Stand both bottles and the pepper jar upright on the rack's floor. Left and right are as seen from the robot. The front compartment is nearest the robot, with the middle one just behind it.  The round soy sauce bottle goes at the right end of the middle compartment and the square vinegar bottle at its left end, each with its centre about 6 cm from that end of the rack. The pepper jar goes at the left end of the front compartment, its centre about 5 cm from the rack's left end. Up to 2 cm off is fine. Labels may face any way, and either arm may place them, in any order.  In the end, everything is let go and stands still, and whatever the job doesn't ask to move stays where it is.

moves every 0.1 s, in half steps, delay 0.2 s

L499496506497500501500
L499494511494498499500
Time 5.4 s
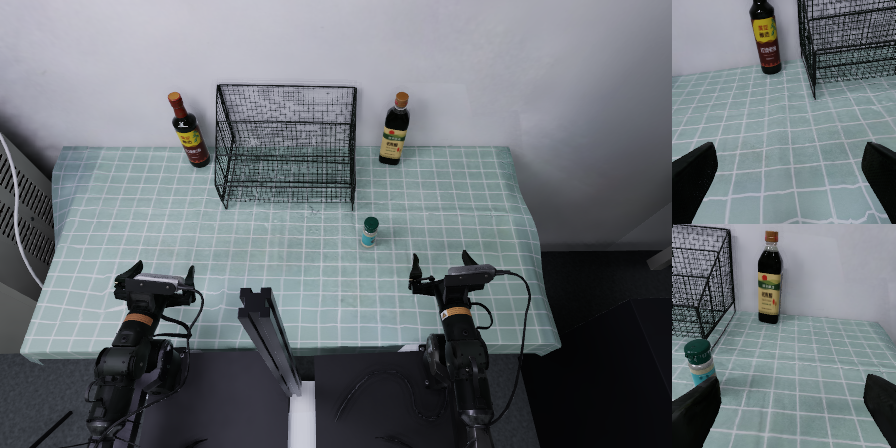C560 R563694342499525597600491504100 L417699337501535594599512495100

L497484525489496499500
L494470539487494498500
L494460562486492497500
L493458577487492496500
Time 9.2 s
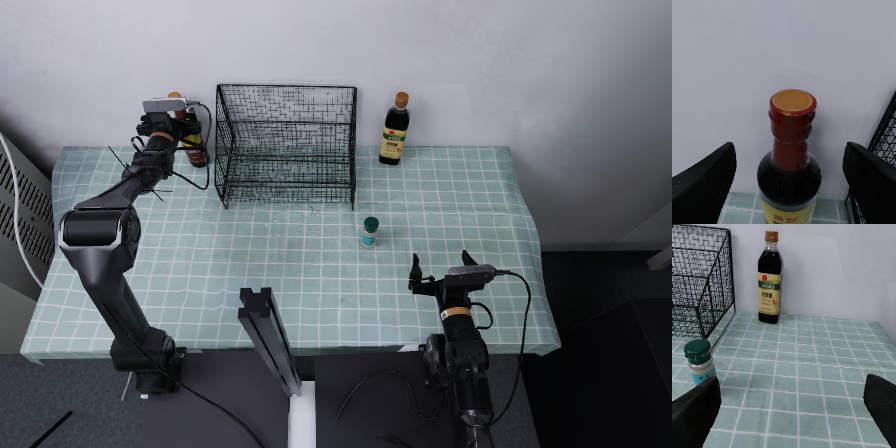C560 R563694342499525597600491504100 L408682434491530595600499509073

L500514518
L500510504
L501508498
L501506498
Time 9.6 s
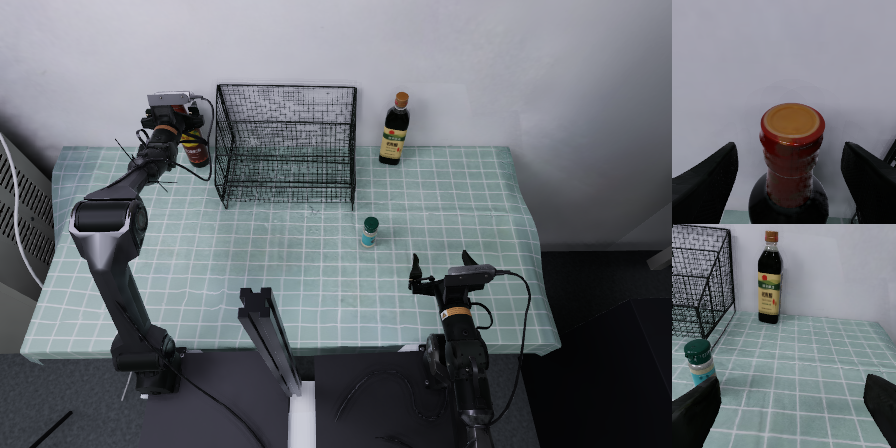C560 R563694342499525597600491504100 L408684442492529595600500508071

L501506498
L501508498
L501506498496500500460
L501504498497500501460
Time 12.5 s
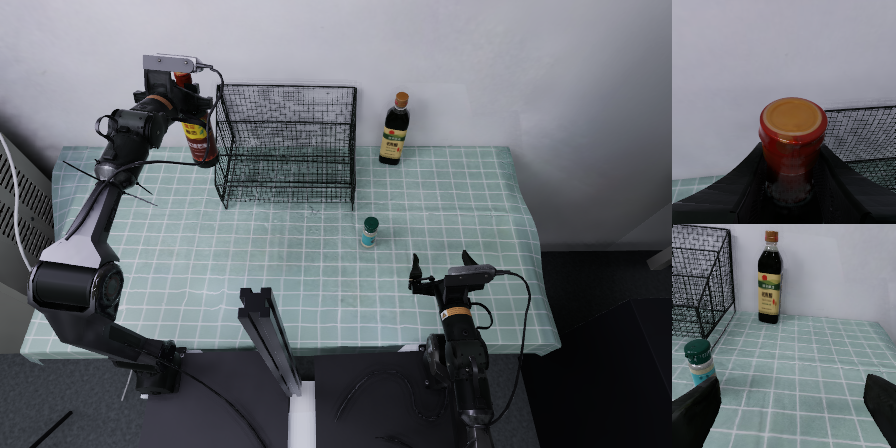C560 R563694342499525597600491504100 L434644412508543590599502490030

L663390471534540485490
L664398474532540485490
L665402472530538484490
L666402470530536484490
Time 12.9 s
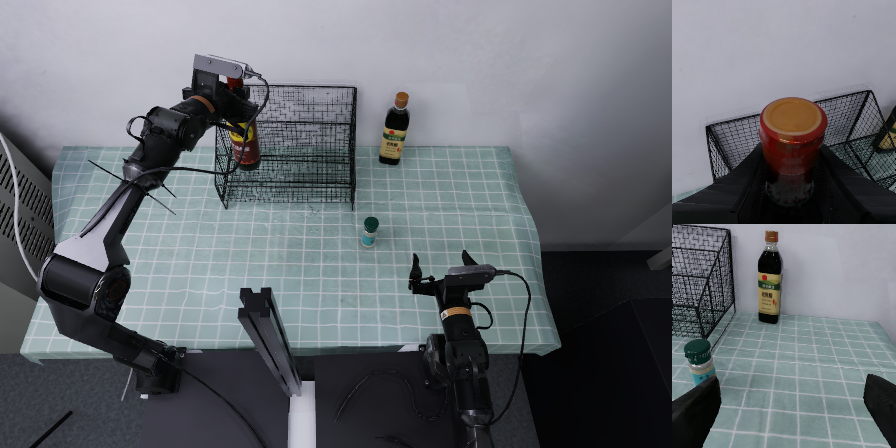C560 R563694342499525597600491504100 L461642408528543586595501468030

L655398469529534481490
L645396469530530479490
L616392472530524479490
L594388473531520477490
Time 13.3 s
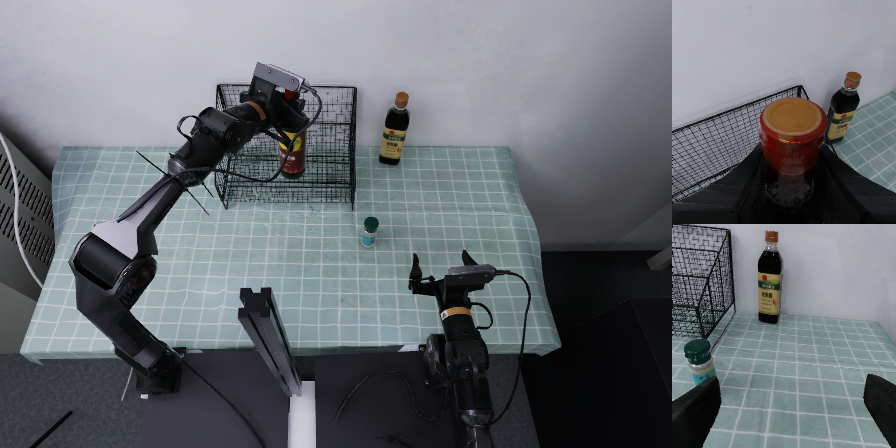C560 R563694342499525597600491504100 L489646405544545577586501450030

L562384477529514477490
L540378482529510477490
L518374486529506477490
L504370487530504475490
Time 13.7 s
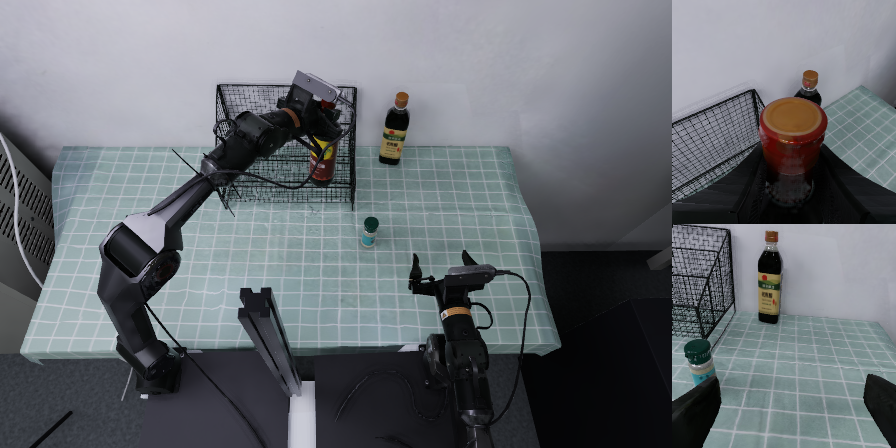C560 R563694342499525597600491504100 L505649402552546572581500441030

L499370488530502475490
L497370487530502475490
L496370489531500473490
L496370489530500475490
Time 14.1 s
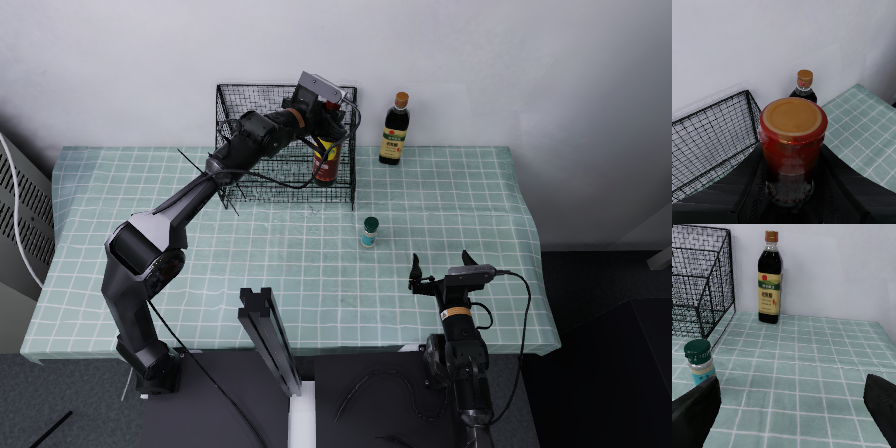C560 R563694342499525597600491504100 L507650402553547571580501440030

L495378491528500476490
L497396492524500478490
L498430495517500484490
L502470501509500491490
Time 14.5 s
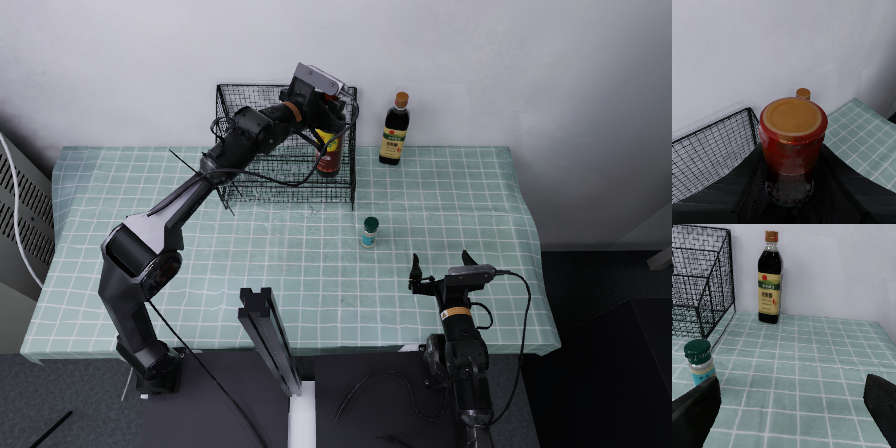C560 R563694342499525597600491504100 L506640402556538574580500440030

L505504504
L505518504
L505518504
L505516504
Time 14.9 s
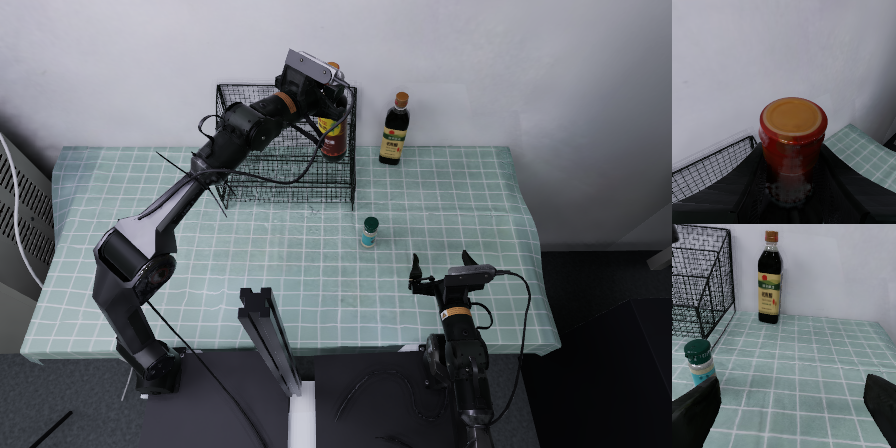C560 R563694342499525597600491504100 L506631401558529576580500440030

L503512504
L502506501
hold
L500496500
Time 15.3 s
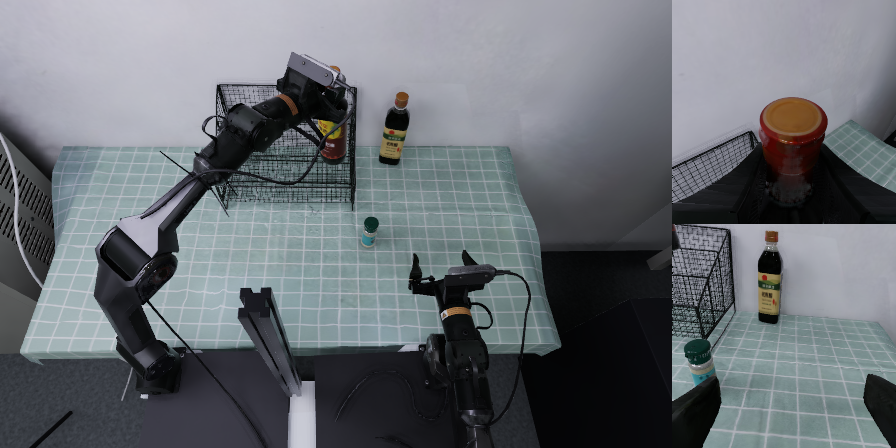C560 R563694342499525597600491504100 L506634402557531576580500440030

L501494498
L501494498
L503496517
L506498534500498500490
L506506561499494502490
L501516580496490505490
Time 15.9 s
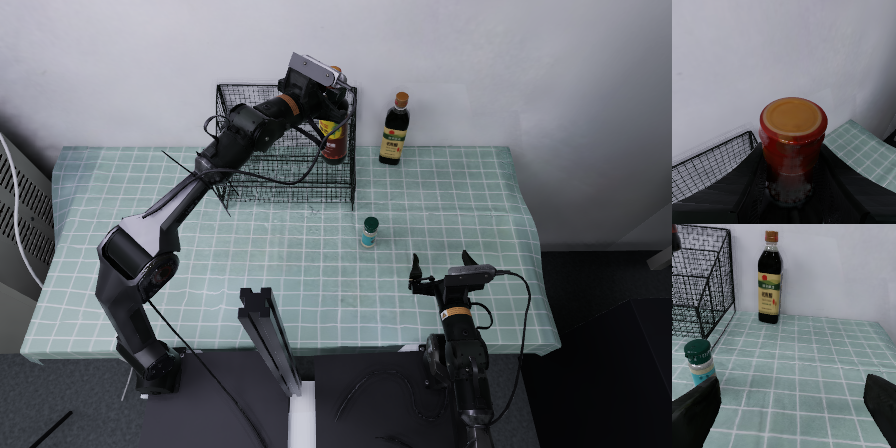C560 R563694342499525597600491504100 L508634403558531576580499440030

L492528585495490506490
L486534582494490508490
L484534564495492506490
L484530546495494506490
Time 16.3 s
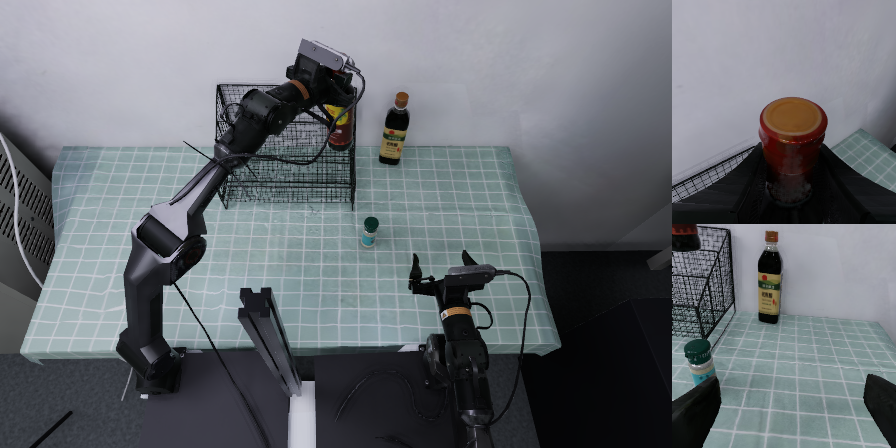C560 R563694342499525597600491504100 L510636415555531578582499442030

L488526525496496503490
L489520513
L491516505
L490512502
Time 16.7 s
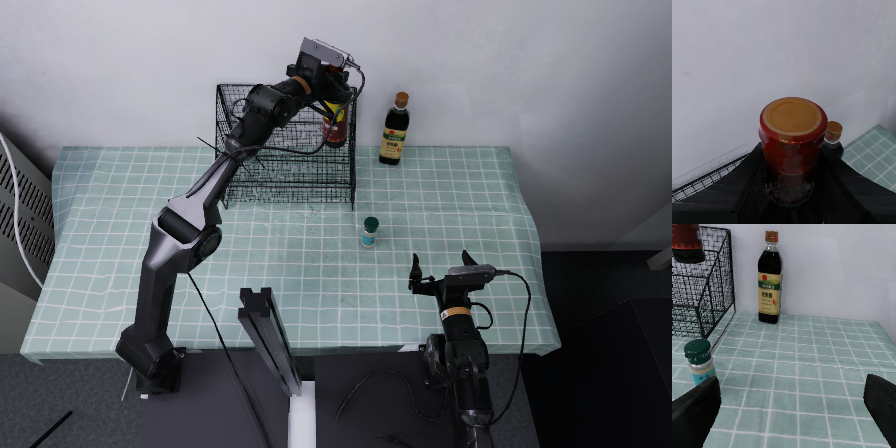C560 R563694342499525597600491504100 L509642422551534579584500445030

L489506499
L487502498
L487506498
L489512499
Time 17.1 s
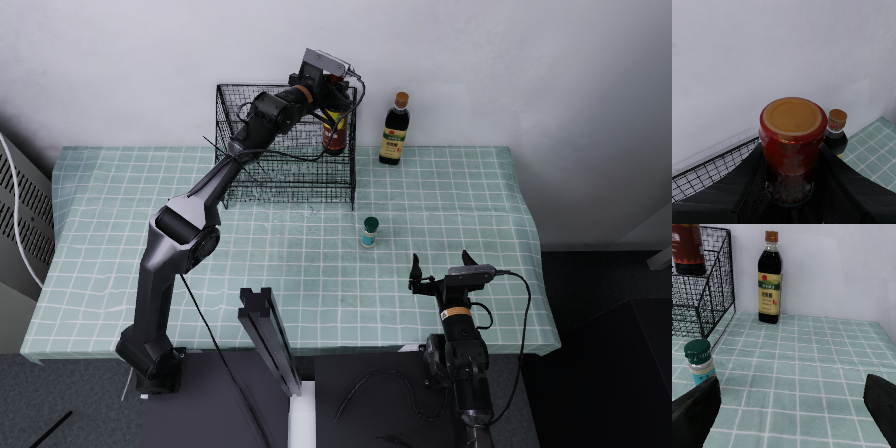C560 R563694342499525597600491504100 L509649423551536578584500445030

L489534499
L491556500
L491574500
L493582501
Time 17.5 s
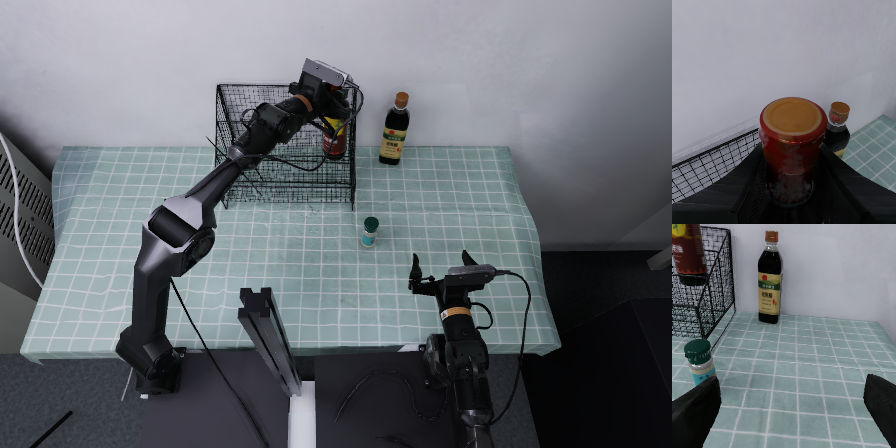C560 R563694342499525597600491504100 L509655423551535578584500445030

L493574501
L493558501
L495532502
L496518503
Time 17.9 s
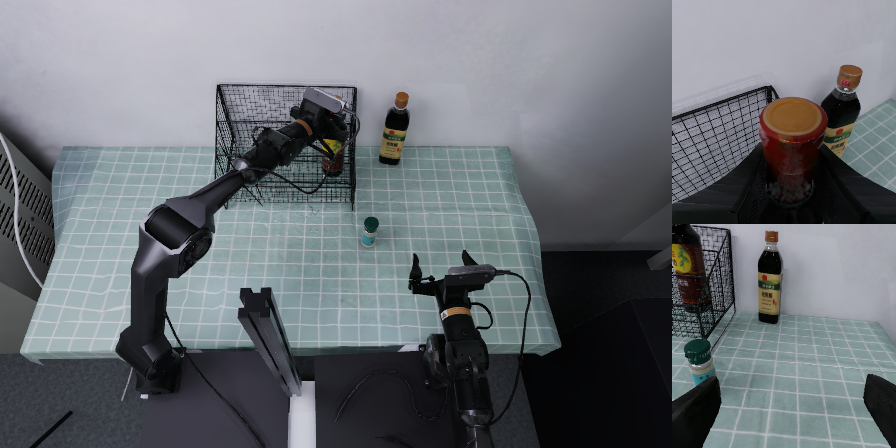C560 R563694342499525597600491504100 L508671422551536578584500445030

L496504503
L495496502
L495496502
L493498501
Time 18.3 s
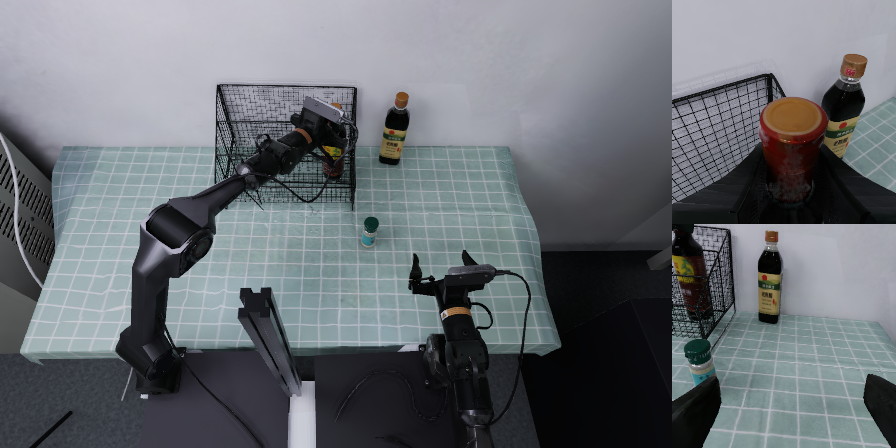C560 R563694342499525597600491504100 L508675423551534579584500446030

L493498501
L495496502
L496496500
L496498500
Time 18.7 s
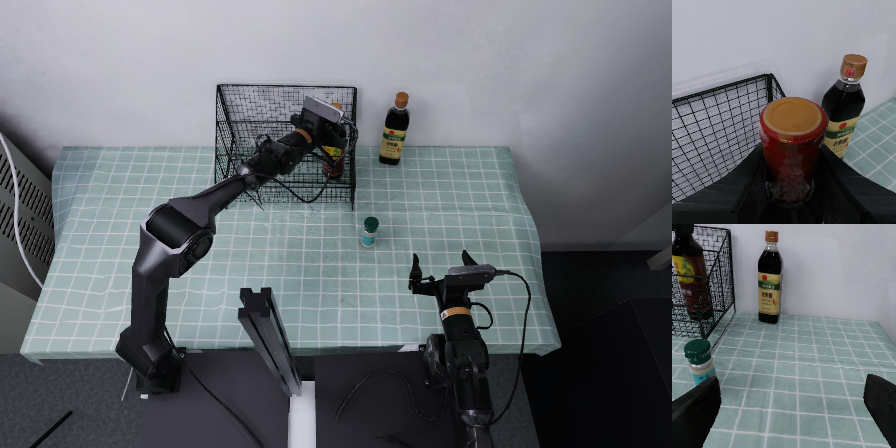C560 R563694342499525597600491504100 L508675423551534579584500446030

L496498500
hold
hold
hold
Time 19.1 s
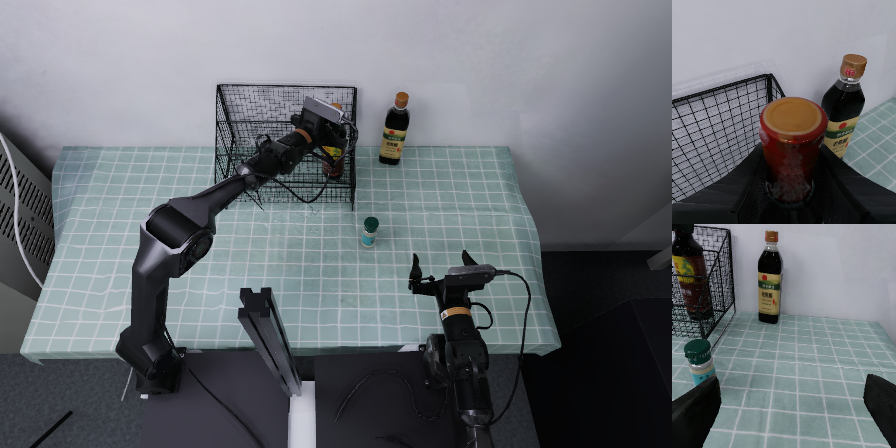C560 R563694342499525597600491504100 L508675423551534579584500445030

L498514499496500503490
L498530499493500505490
L498512499496500503531
L500494500500500500531
L500498500500500500525
L500562500486500511506
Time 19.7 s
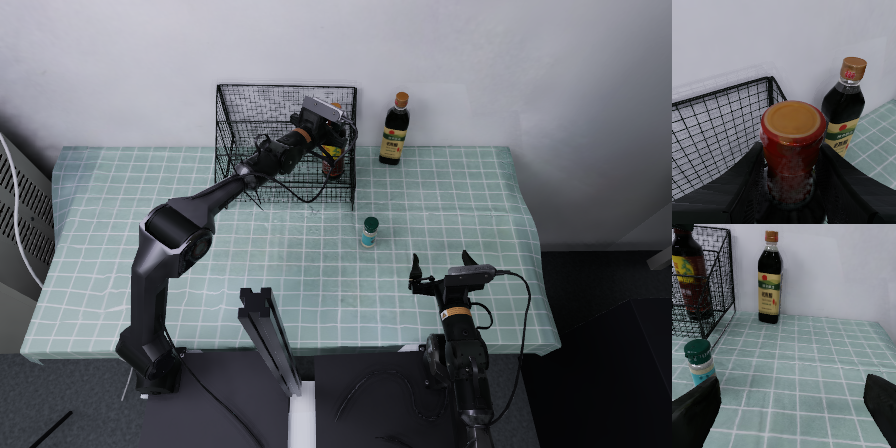C560 R563694342499525597600491504100 L508670423552529580584500446043

L505632503470502521500
L509658504465502525500
L509658504463502524500
L509658504463502524500
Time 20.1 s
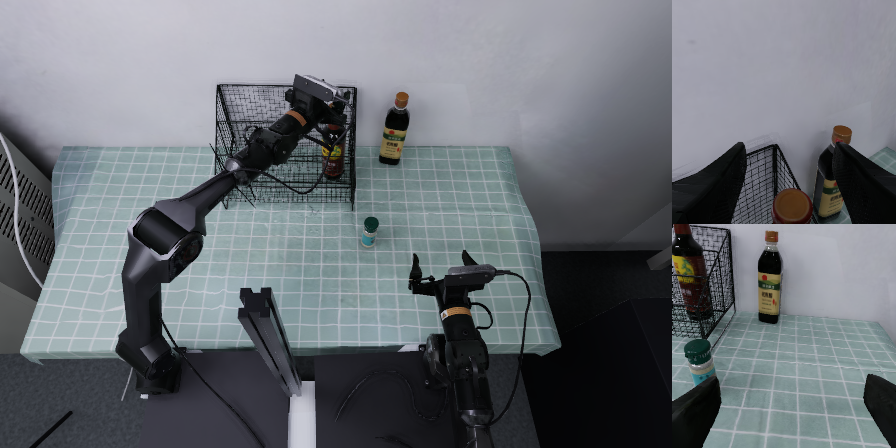C560 R563694342499525597600491504100 L507653423553514584584499446059

L507646504467502522500
L504614500473502518500
L502566496483502512500
L500522496493500505500
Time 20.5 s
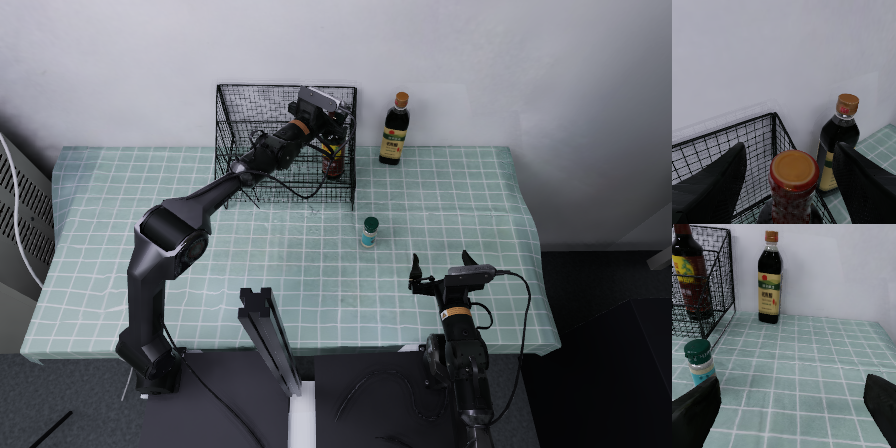C560 R563694342499525597600491504100 L508664423552523582584499446059

L501498498
L501492498
L501492498
L501492498
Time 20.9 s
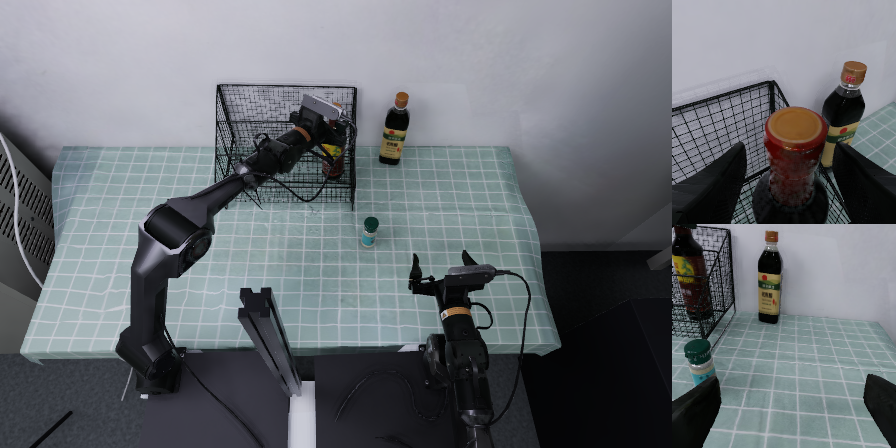C560 R563694342499525597600491504100 L508673423551532579584500446059

L501492498
L500494500
L500494500
L500494500
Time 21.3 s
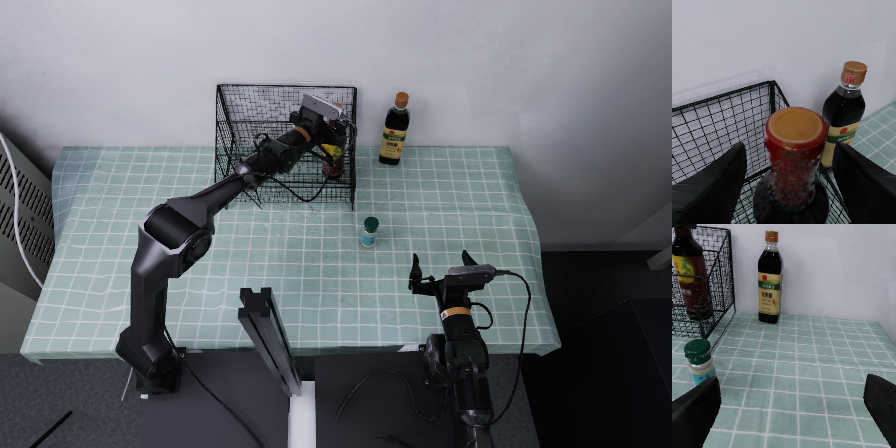C560 R563694342499525597600491504100 L507673423551532580584500446059

L500494500
L500494500
hold
hold
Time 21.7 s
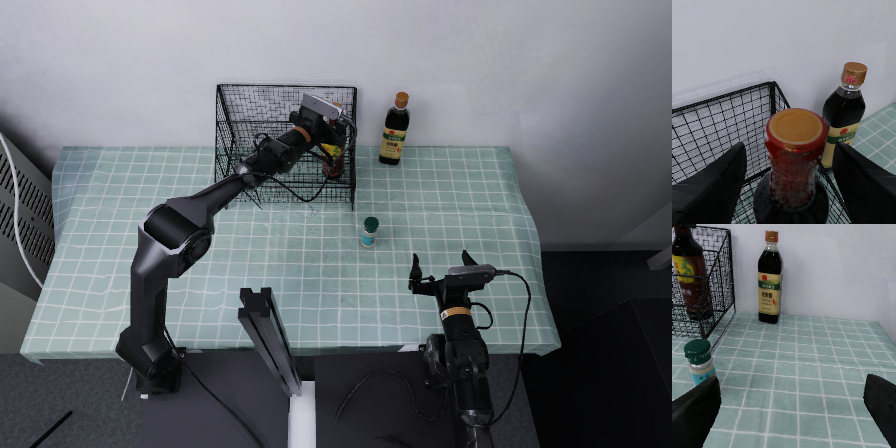C560 R563694342499525597600491504100 L507673423551532580584500446059

hold
hold
hold
hold
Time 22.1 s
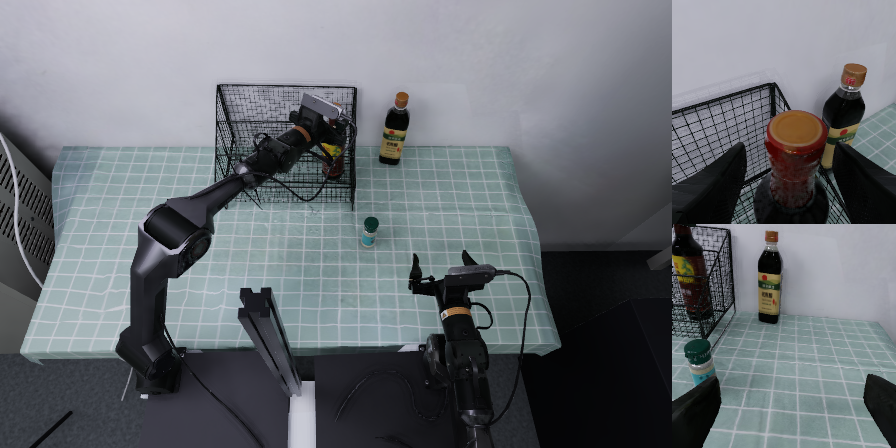C560 R563694342499525597600491504100 L507673423551532580584500446059

hold
L490494484
L480486468
L465478431497502501500
L456474405497504501500
L485512390490510506505
L524552383483518512505
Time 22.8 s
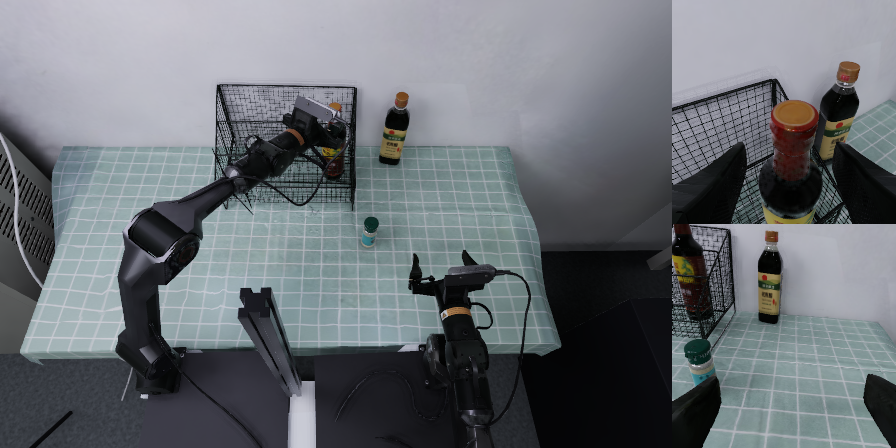C560 R563694342499525597600491504100 L503670416551534579584500446059

L557592383478524518507
L567616386473526523505
L566622388473526523507
L565622390475526523505
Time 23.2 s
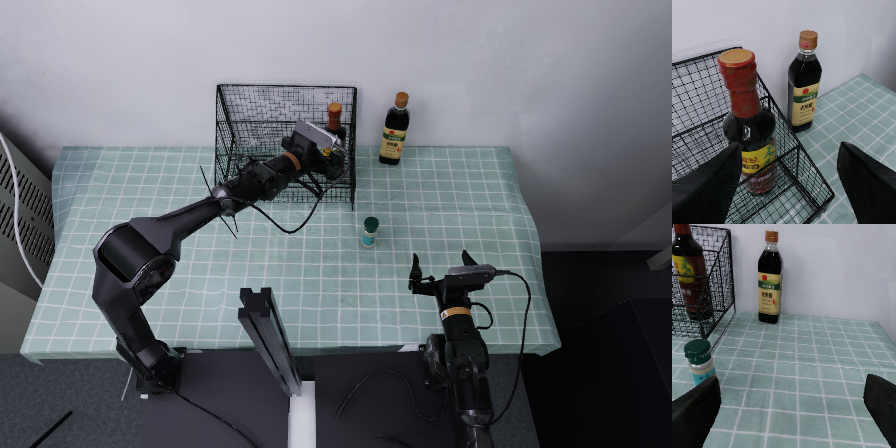C560 R563694342499525597600491504100 L505673400555541573580500440065

L561618394478524523505
L557618397478524523500
L545606413481518520500
L534590426485516517500
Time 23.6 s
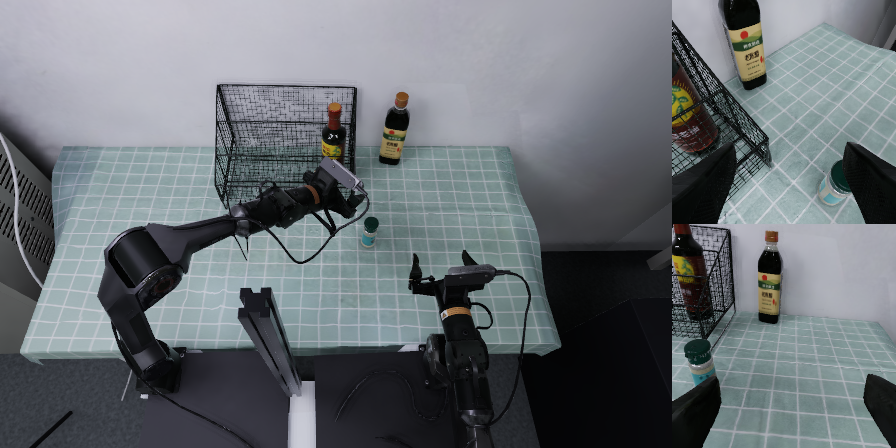C560 R563694342499525597600491504100 L517691380560556557569500428073

L521570448488512514500
L514554462492508512500
L506540478494504508500
L503532486495502506500
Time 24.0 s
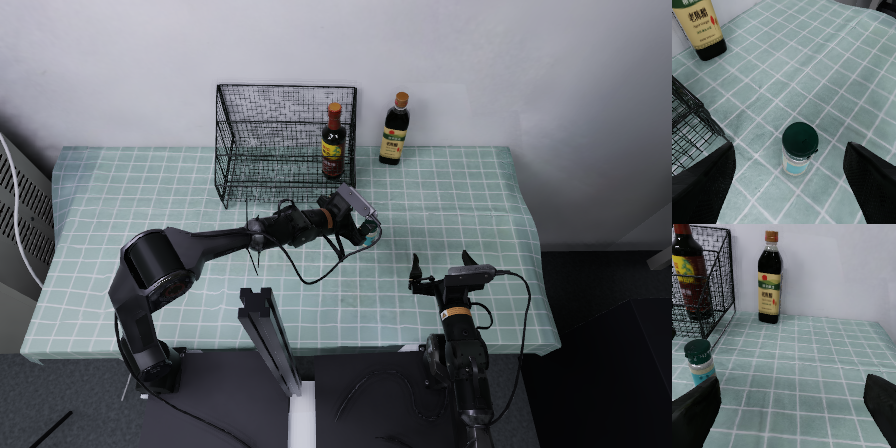C560 R563694342499525597600491504100 L523701369560564548562500422074

L497528492496502505500
L497526492497502505500
L497524492
L496524494
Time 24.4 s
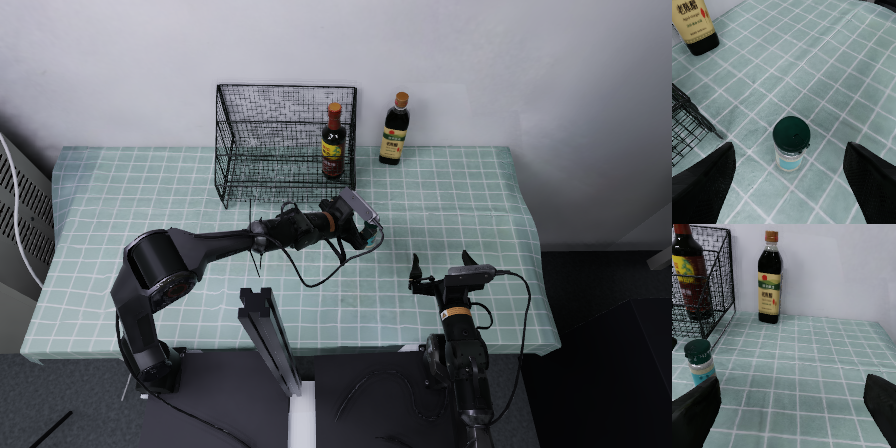C560 R563694342499525597600491504100 L523702368560565547561500421074

L498520495
L499514497
L501506498
hold
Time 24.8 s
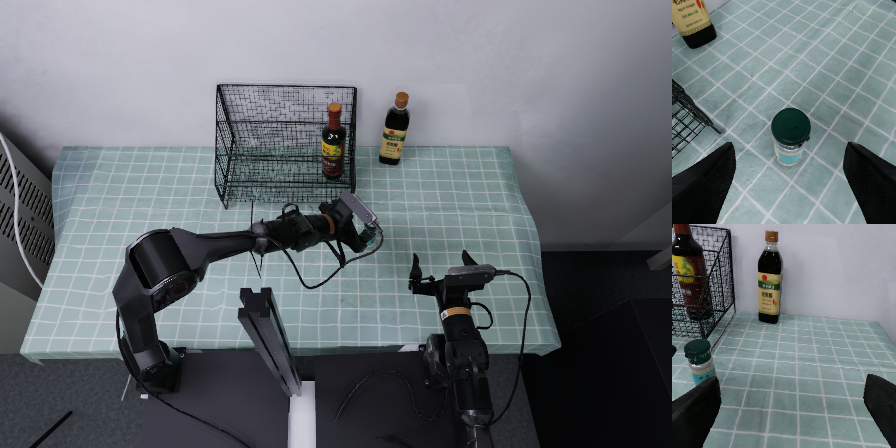C560 R563694342499525597600491504100 L523705367559567546561500421074

hold
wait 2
L513512509
L525526517
L540536527
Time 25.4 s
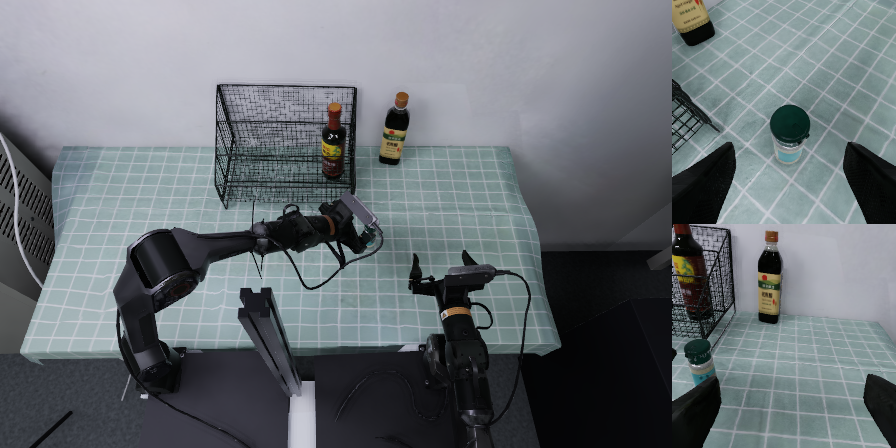C560 R563694342499525597600491504100 L523706367558567545561500421074

L549536533
L543524530
L535514524503500495500
L522502515503498495500
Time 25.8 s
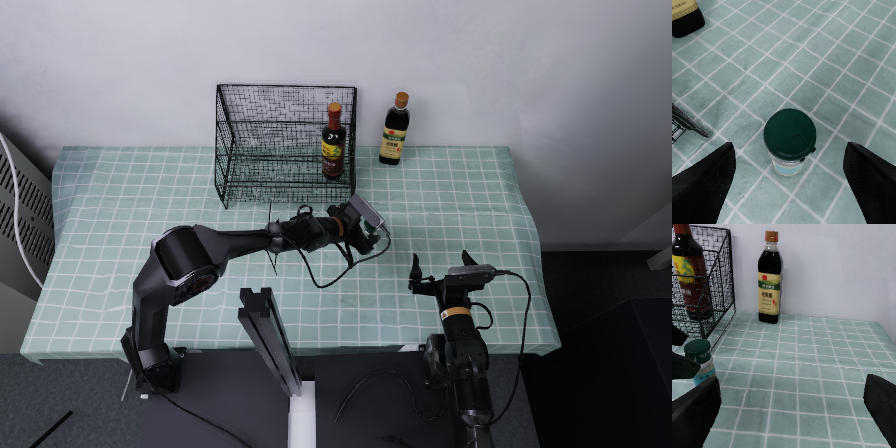C560 R563694342499525597600491504100 L528714370557569544561500421074

L513492509503500495500
L511488505501498494500
L509486504
L508486506
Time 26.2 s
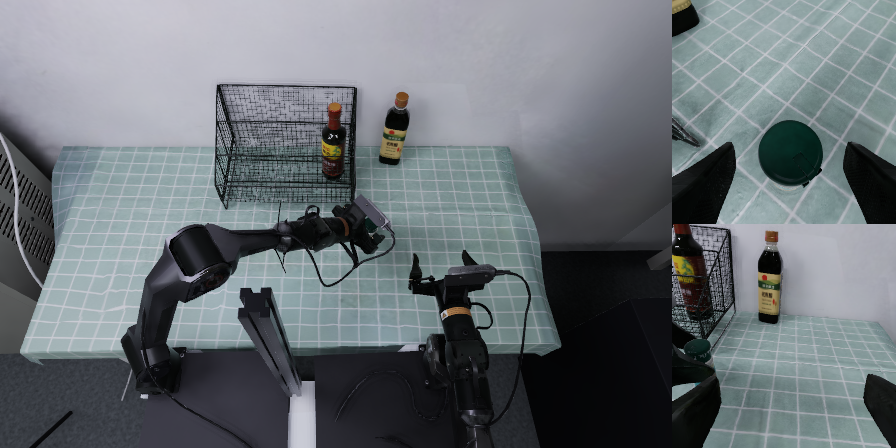C560 R563694342499525597600491504100 L530717372557569544561500421074

L508486506
L506488505502500496460
L504494502501500498460
L502498501501500498460
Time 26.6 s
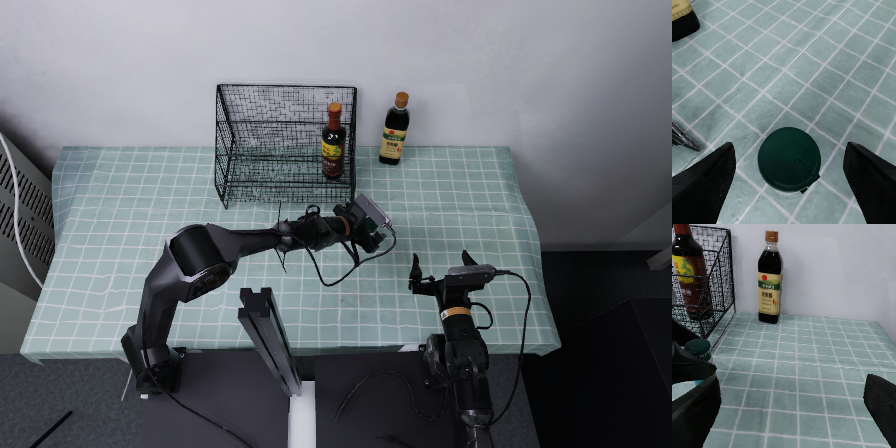C560 R563694342499525597600491504100 L531716372558568545561500421067

L500500500500500500460
L500500500500500500462
L500500500500500500462
L500500500500500500462
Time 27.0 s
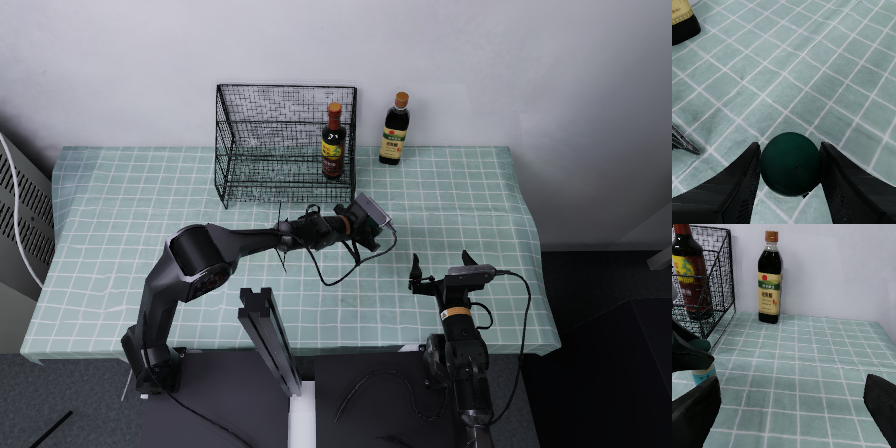C560 R563694342499525597600491504100 L532715372559567545561500421039

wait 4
L489480504
L479462506501496498490
L451430514500492500490
L425404521498486499490
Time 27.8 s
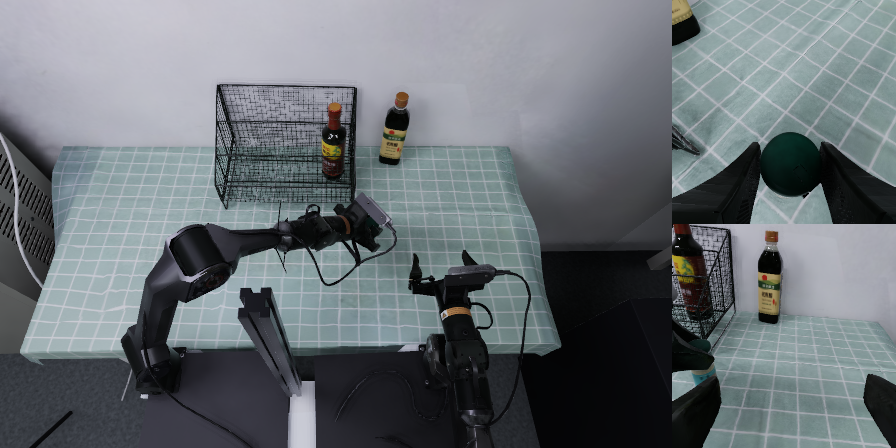C560 R563694342499525597600491504100 L531715372559567545561500421038

L392396534499480502490
L374398538499476502490
L361412538498474504490
L354420539498472504490
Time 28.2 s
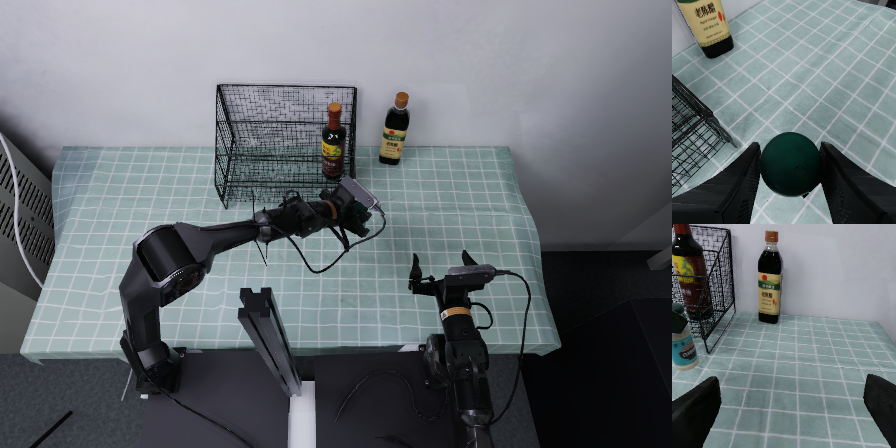C560 R563694342499525597600491504100 L521700376557566549566499425038

L349430539498470504490
L345436539500468504490
L343448543498464504490
L342456545498462504490
